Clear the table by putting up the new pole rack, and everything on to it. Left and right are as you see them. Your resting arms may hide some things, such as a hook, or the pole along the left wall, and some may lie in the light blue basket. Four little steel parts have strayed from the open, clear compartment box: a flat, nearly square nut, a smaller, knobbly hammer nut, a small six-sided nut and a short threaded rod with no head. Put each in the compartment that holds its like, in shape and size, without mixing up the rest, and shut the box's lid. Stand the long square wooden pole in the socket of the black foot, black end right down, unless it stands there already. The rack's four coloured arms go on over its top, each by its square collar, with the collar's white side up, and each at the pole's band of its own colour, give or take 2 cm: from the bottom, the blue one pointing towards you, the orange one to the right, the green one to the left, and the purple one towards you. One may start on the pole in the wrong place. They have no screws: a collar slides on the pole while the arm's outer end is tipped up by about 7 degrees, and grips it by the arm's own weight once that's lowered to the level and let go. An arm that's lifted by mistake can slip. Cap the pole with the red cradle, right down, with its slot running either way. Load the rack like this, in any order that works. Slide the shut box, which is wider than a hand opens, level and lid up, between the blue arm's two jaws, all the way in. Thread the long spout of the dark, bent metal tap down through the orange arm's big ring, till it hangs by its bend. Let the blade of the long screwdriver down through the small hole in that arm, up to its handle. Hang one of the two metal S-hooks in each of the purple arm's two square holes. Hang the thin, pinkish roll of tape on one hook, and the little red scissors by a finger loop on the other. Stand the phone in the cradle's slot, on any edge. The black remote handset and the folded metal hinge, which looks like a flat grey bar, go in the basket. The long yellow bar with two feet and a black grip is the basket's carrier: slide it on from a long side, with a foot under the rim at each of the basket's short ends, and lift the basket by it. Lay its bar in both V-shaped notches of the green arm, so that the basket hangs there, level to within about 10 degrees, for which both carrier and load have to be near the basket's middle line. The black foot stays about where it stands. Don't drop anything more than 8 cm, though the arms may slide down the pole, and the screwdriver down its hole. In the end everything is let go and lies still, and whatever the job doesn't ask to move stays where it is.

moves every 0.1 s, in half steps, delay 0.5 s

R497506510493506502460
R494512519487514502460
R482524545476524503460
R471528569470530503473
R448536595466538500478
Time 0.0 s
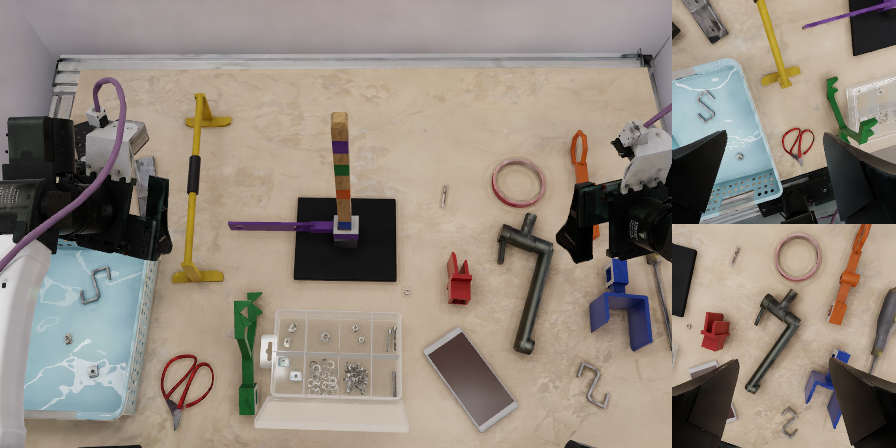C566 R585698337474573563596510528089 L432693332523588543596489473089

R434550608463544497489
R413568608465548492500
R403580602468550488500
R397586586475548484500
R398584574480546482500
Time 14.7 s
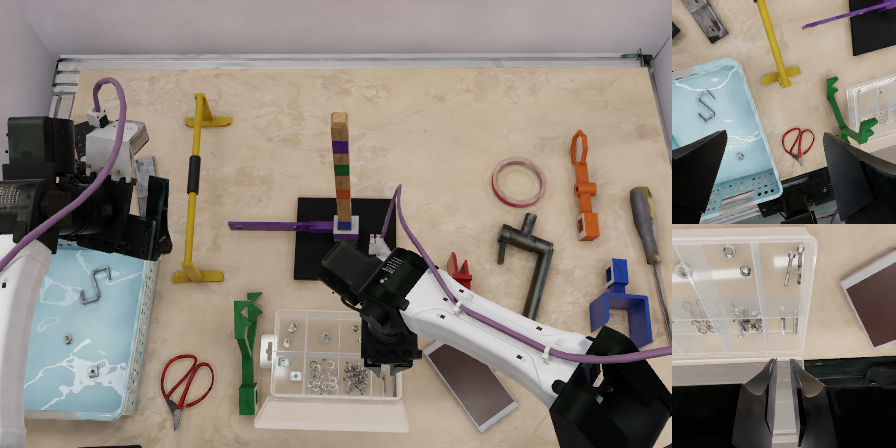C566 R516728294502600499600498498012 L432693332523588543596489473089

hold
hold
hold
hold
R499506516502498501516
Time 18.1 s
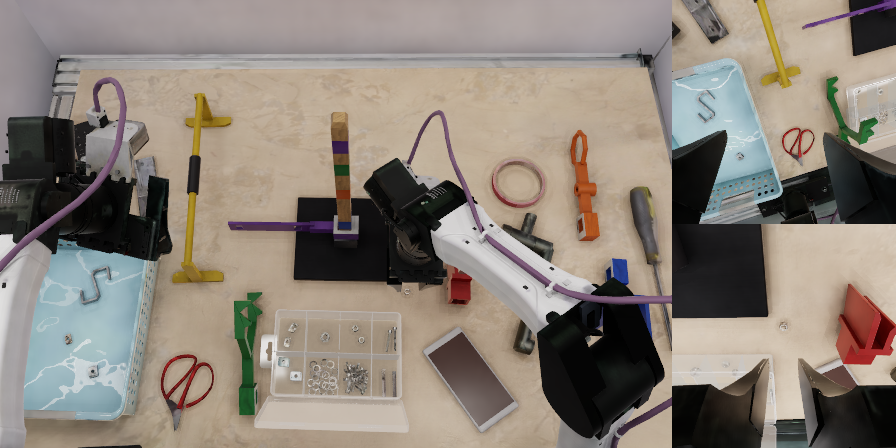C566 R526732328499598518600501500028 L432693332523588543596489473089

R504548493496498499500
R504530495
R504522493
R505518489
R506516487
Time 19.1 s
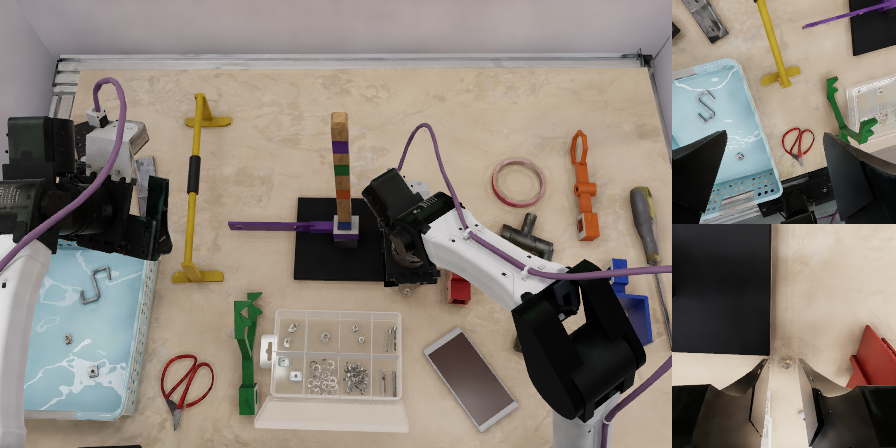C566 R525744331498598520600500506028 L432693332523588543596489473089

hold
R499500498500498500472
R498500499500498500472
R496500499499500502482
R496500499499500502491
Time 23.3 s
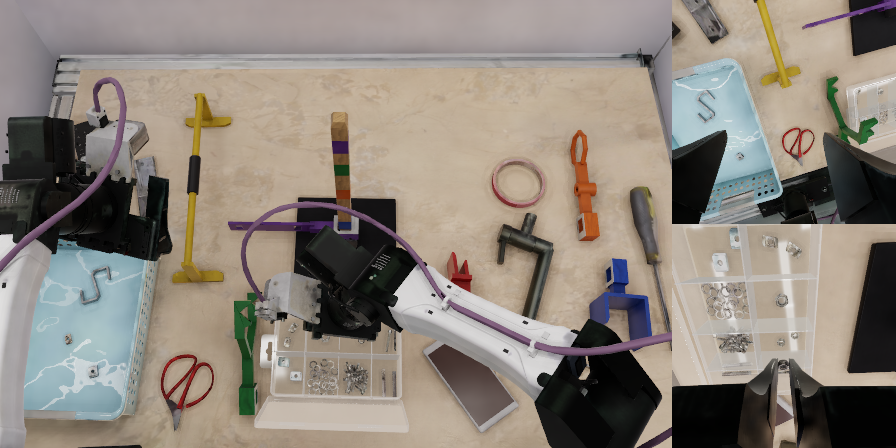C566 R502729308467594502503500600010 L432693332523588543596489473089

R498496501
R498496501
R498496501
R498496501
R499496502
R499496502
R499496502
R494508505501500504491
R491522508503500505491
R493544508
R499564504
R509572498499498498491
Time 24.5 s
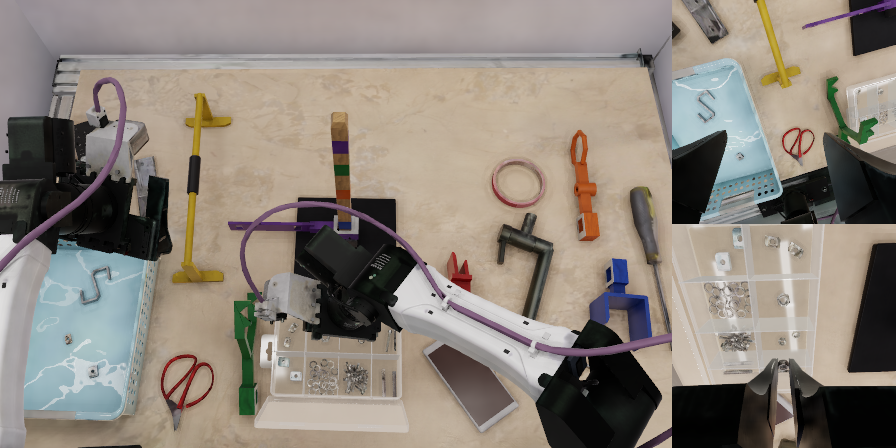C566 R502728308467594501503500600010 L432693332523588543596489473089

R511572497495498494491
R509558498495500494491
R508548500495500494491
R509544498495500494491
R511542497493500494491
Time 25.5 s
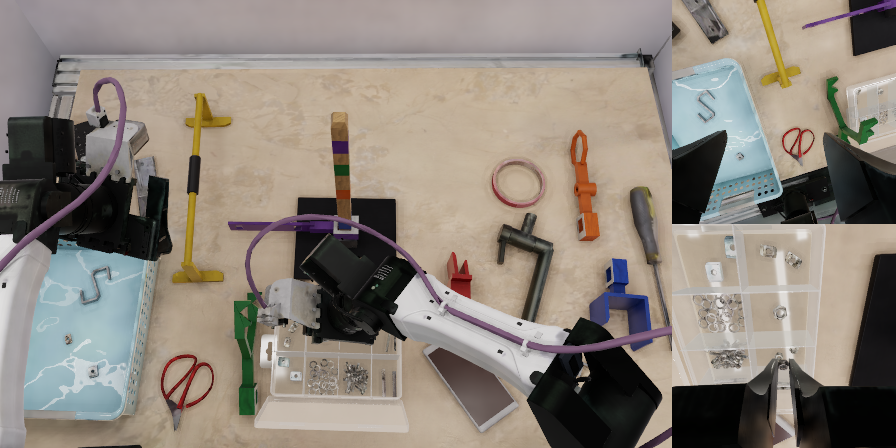C566 R500734309463593504502497600010 L432693332523588543596489473089

R499496504
R499496502
R499496502
R499496502
R501496502
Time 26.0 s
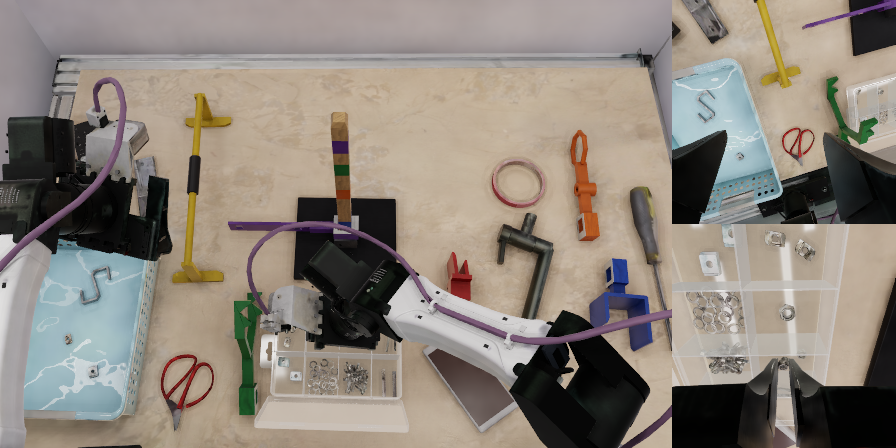C566 R502740307467594500501500600010 L432693332523588543596489473089

R499496502
R500496500
R500496500
R500496500
R500496500
R500496500500500500514
R500496500500500500507
R500496500500500500506
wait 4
R506484495499500498500
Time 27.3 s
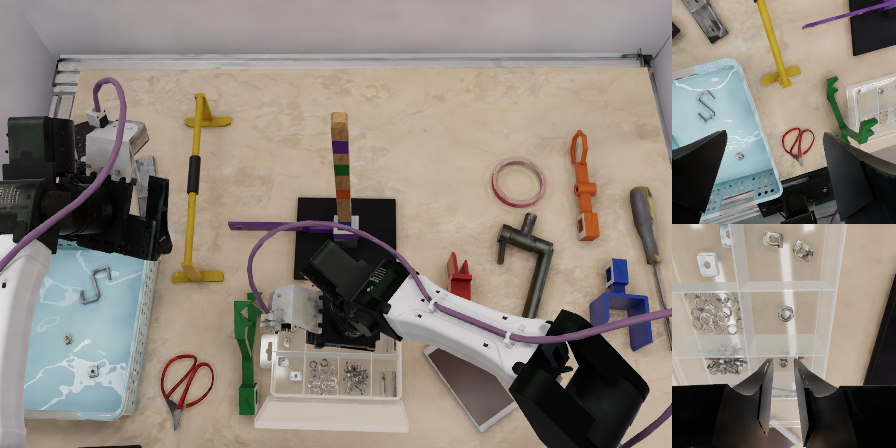C566 R502740307466594501502500600017 L432693332523588543596489473089

R511470491497500495500
R509440492
R506412495
R498408501503502503500
R495418503505502506500
R501452498
R504480495
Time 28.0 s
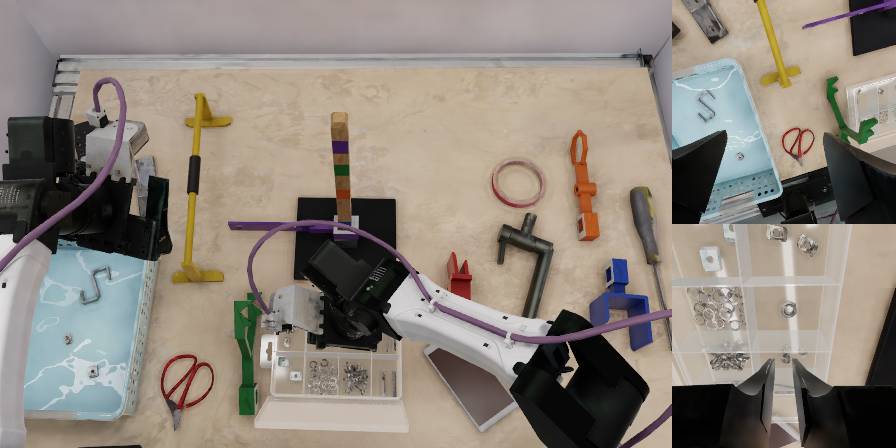C566 R503739307469595499502502600017 L432693332523588543596489473089

R506494493
R501494496
R499494498
R498494499
R498494501
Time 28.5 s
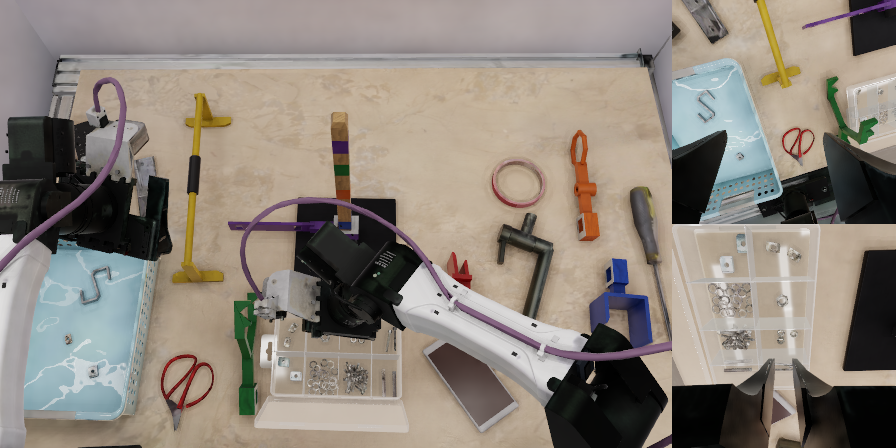C566 R502726308466594501502500600017 L432693332523588543596489473089

R498494501
R498494501
R499496502
hold
hold
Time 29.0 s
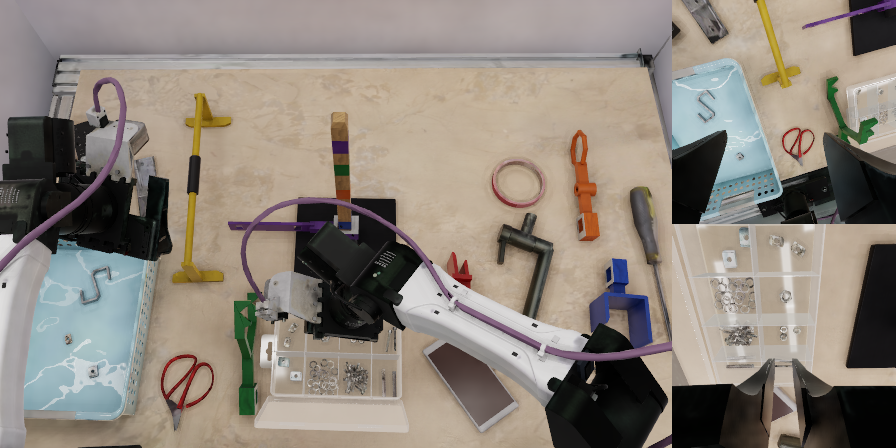C566 R502726307467594500502500600017 L432693332523588543596489473089

hold
L489506497499494502460
L479512494499490502460
L458530481499478504460
L438544469498468506478
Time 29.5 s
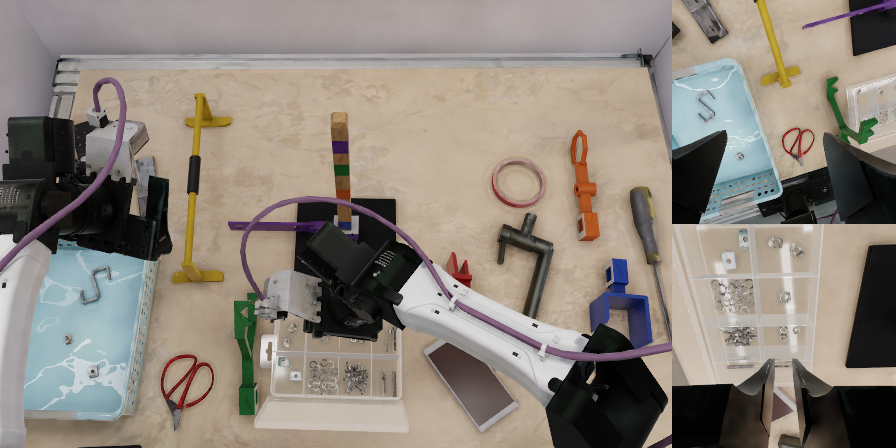C566 R502725307466594500502500600017 L432693332523588543596489473089

L414560447497454510482
L401566435498444512492
L397582417498438514500
L398592407496434513500
L412598403496434513500
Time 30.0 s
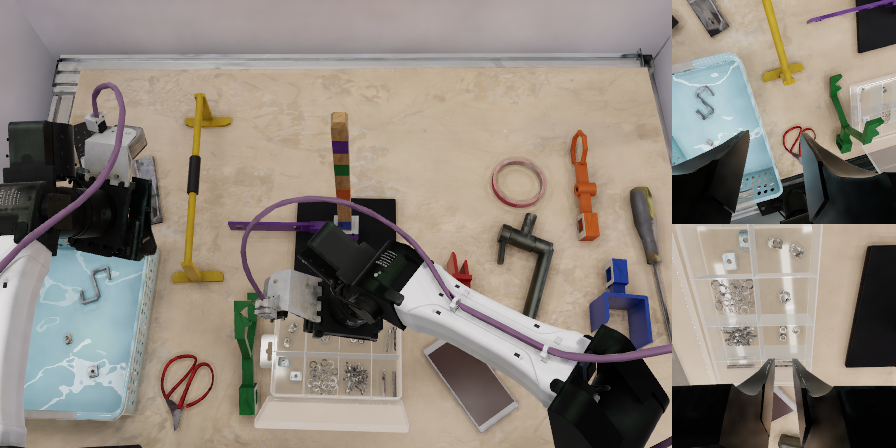C566 R502725307466594501502500600017 L428698329520589540597488479037

L425596402494436513500
L444584416497446511500
L455572426497454511500
L469550449499466510500
L477538464500476508500
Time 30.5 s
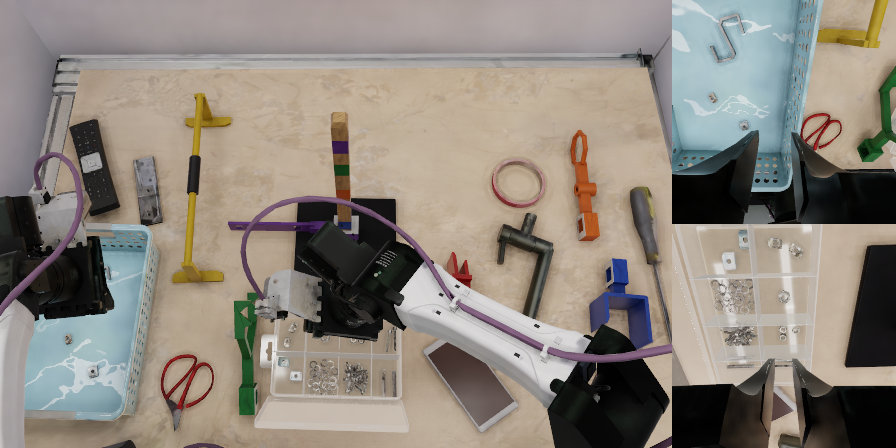C566 R502725308466594501502500600017 L411715310500593537599494516029

L484520483500484506500
L488510492501490504500
L490504499501492504500
L492502500501494502500
L492504498501494502500
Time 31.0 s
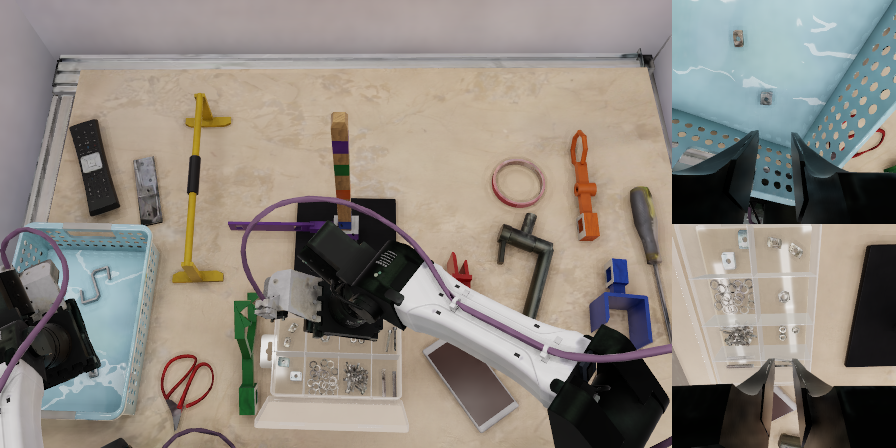C566 R502725308466594501502500600017 L405729295488595530591498541029

L492504498501494502500
L495504496
L497502497
hold
hold
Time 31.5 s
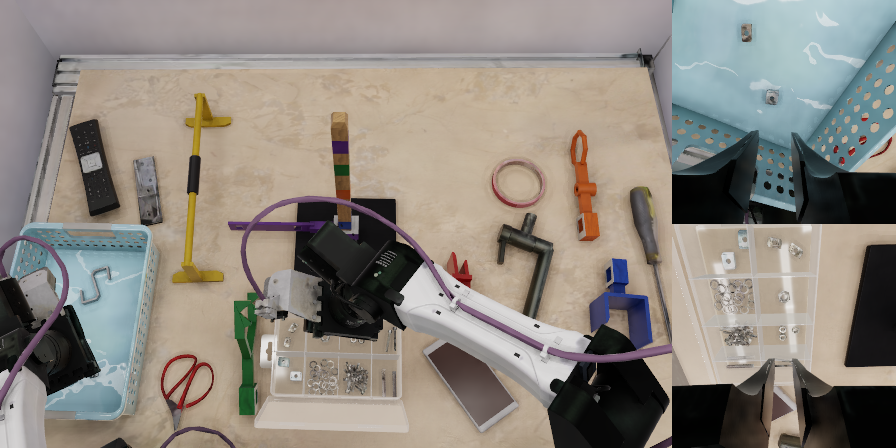C566 R502725308466594501502500600017 L404730294487594530590499543029

hold
hold
hold
L499504504499512502505
L497508510501524502505
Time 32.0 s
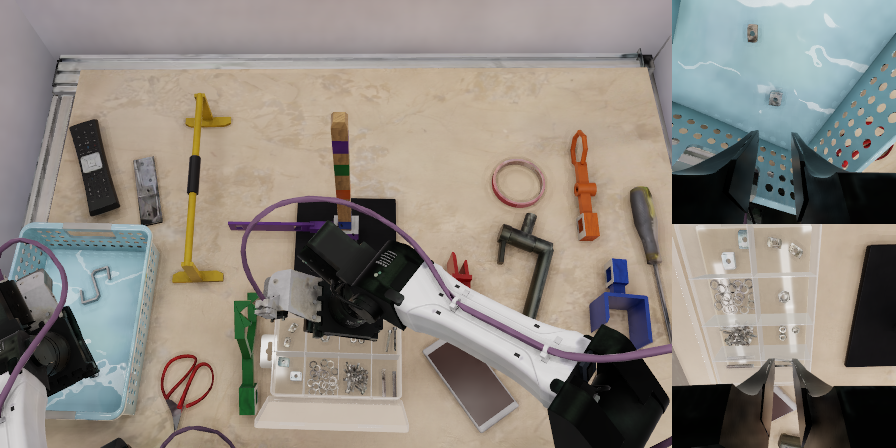C566 R502725308466594501502500600017 L403731294485594530589500545029

L495522517501538504500
L493536525503550505500
L494556527501540502500
L495568530502526501500
L499560525502516499500
L502548520501510496500
L502524520503510497500
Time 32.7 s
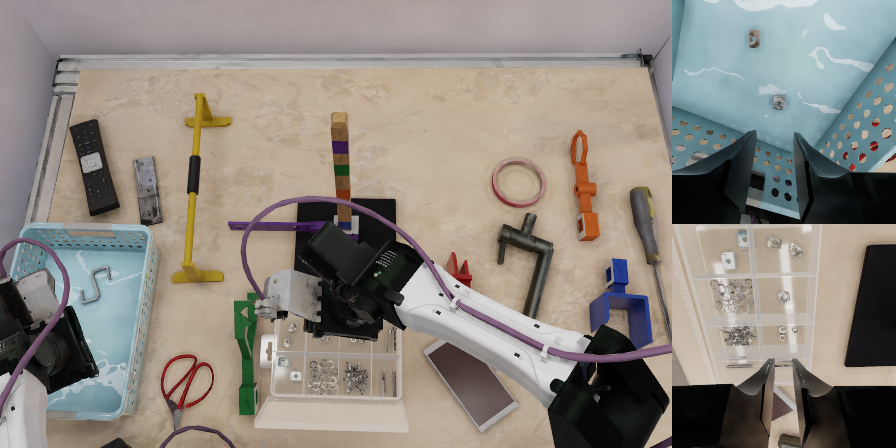C566 R502725308466594501502500600017 L402733295485594532593502536033

L503510518505510497500
L506504514505510497500
L507502511503508497500
L510502507501508496500
L511502505501508496500
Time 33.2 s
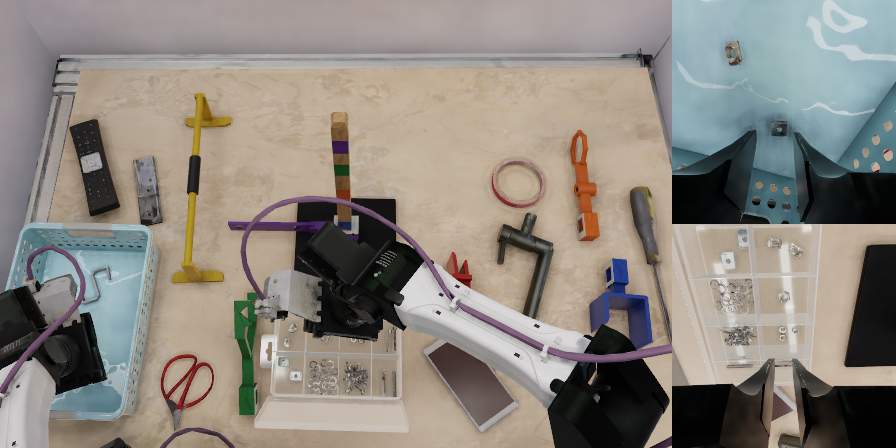C566 R502725308466594501502500600017 L401744296488595529596503529033

L509502505501508496500
L506502502
L504502501
hold
hold
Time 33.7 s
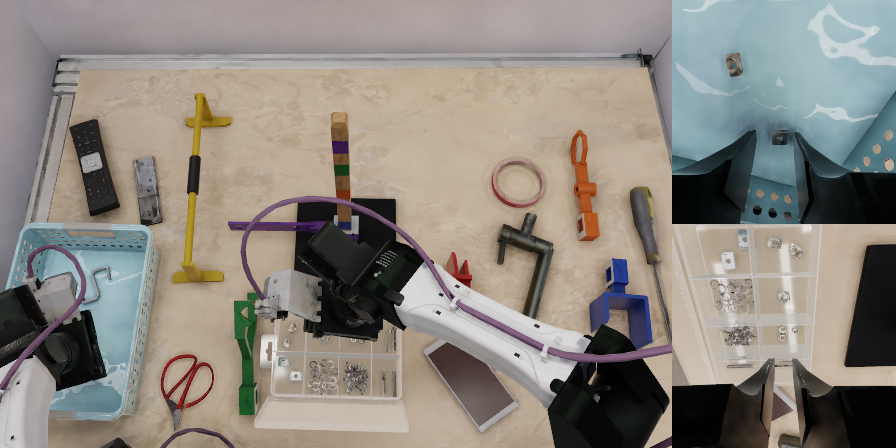C566 R502725308466594501502500600017 L401744297489594531596502528033

hold
hold
L502502499498498499467
L502502499498498499467
L499502498498498501478
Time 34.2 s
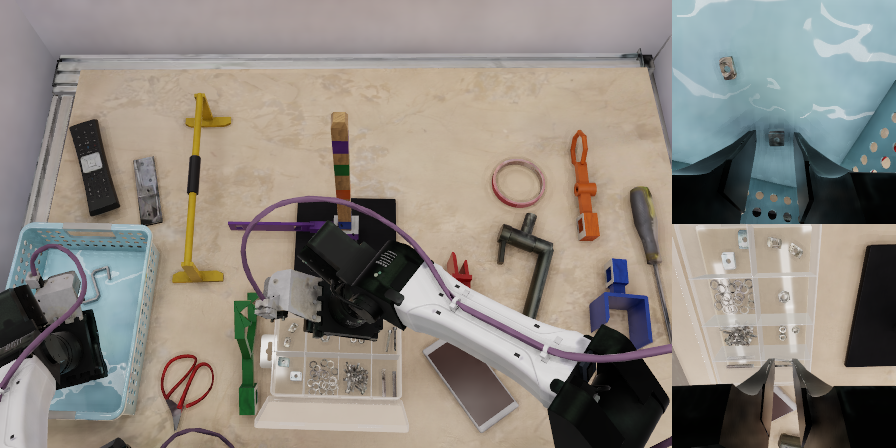C566 R502725308466594501502500600017 L402744297490594532597501525033

L495502496497498503488
L495502496497498503488
L497502497497498503488
L497500497
L497502497
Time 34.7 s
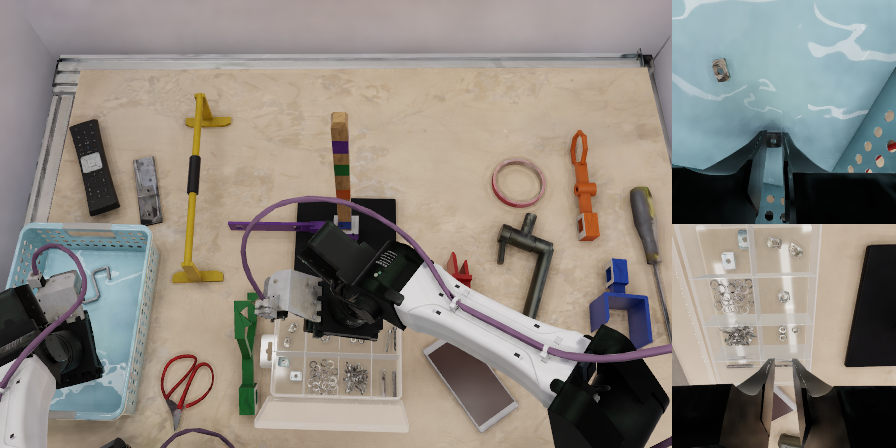C566 R502725308466594501502500600017 L403744298492594533597499525013

L497502497
L497502497
L497502497
L497502497
L497502497
L497502497
L497502497
L497502497
L497502497
L497502497
L497502497
R510494503500504500500 L502490488494498500490
R519486506500510500500 L506480481490498497490
R544470513502522501500 L515452471489502497490
R567454520503532503500 L523426465487506496490
R602434522507548504500 L543396452491520502490
R626426519507558504500 L564380440493534504490
R650426507507570506500 L586384436493558504490
R663432499507578506500 L595390441488574505490
R674442485508586509500 L595410470486586506490
R674448477507592511500 L592426494486592506490
